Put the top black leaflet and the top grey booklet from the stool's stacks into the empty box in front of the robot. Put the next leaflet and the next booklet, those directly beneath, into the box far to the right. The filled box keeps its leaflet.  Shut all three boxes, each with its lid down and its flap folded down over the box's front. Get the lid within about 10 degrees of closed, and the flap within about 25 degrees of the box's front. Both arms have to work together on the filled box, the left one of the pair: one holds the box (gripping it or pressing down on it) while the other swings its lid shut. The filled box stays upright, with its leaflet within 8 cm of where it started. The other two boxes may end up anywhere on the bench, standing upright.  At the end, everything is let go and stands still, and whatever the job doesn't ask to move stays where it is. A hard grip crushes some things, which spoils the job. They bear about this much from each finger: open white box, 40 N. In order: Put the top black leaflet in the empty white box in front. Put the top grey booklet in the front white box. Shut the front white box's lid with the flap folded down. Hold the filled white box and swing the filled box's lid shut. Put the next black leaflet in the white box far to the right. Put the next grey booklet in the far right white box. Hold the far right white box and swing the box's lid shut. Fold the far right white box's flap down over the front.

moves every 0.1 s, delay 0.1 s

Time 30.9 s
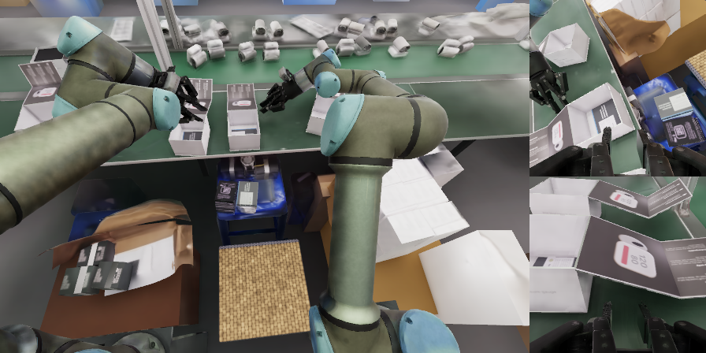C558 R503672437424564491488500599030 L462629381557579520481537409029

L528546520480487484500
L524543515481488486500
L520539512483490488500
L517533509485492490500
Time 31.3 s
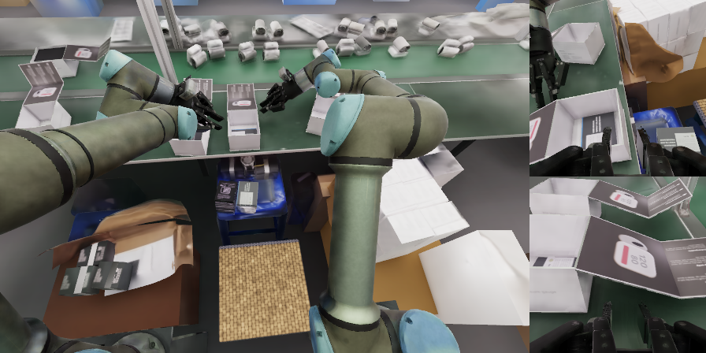C558 R503672437424564491488500599030 L472646388570570513502516401029

L513527506488493492500
L509520504491495494500
L505513502495497497500
L502506501
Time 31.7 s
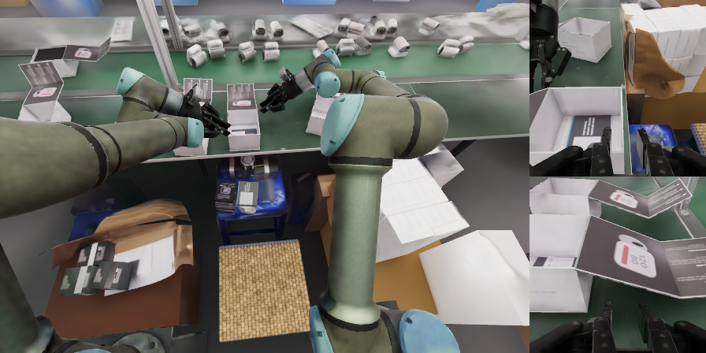C558 R503672437424564491488500599030 L476655390576565509511501401029

hold
hold
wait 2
L509509501
L527525503
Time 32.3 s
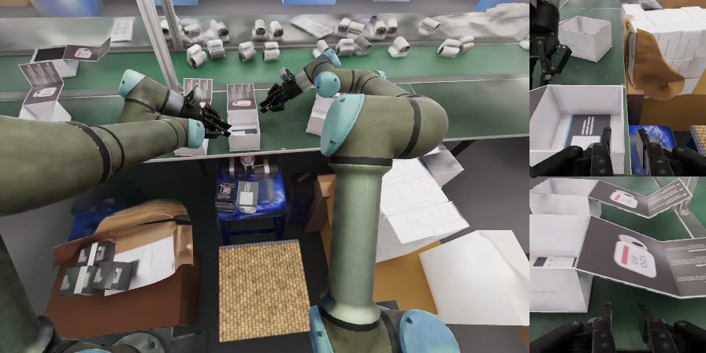C558 R503672437424564491488500599030 L476655390576564509512500401029

L535532502
L523521501
L507506500
hold
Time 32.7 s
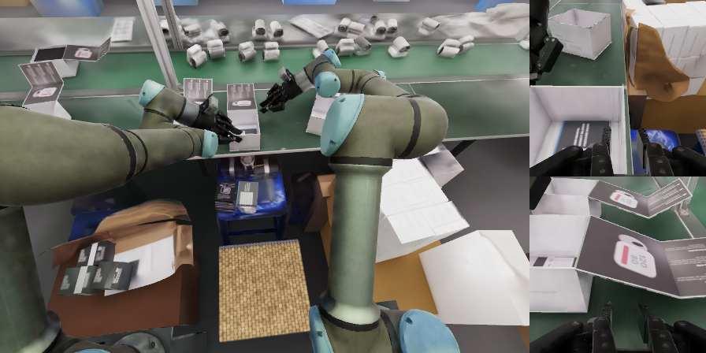C558 R503672437424564491488500599030 L486664391576564509512500401029

hold
hold
L500500500500501500470
L500500500500501500470
L500500500500501500471
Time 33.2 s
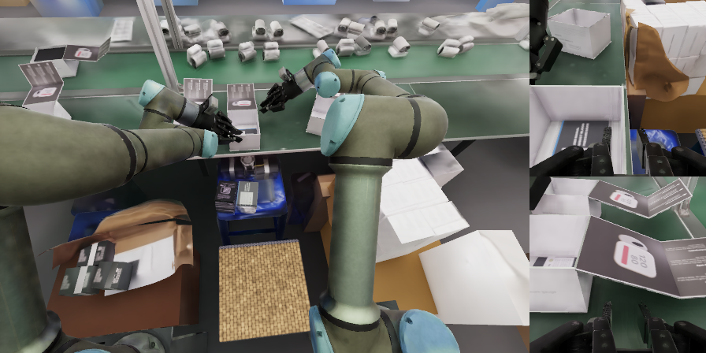C558 R503672437424564491488500599030 L486664391576564508511500401020

L499500500500500500488
hold
hold
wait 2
R494502499500500500470
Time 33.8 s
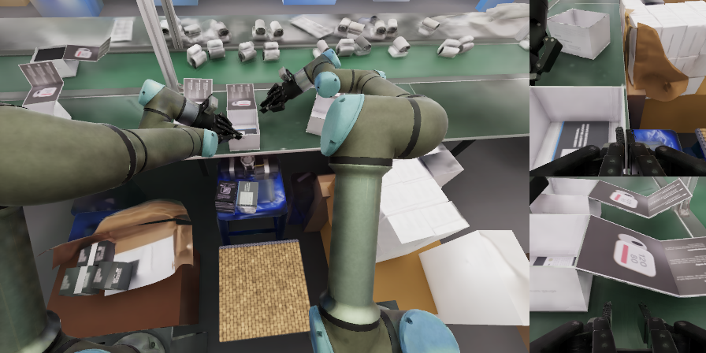C558 R503672437424564491488500599030 L485664391576564508511500401004

R489504498500500500470
R484506497500500500472
R483507496499500500488
R483507497
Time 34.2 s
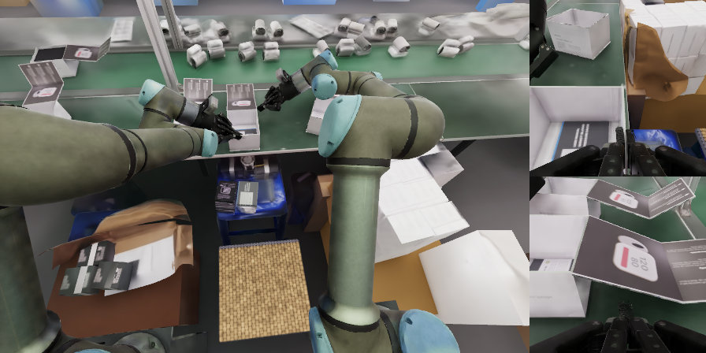C558 R500674437424564491488500599000 L485664391576564508511500401004

R483507497
R483506498
R483506497
R488498499
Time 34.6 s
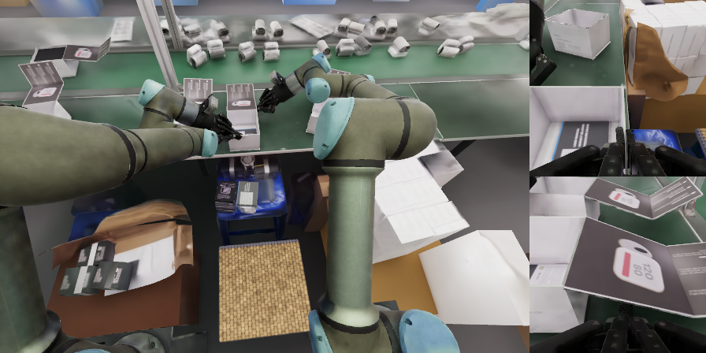C558 R495676436424564491488500599000 L485664391576564508511500401004

R494491501
R498484504
R499482504
R499480505
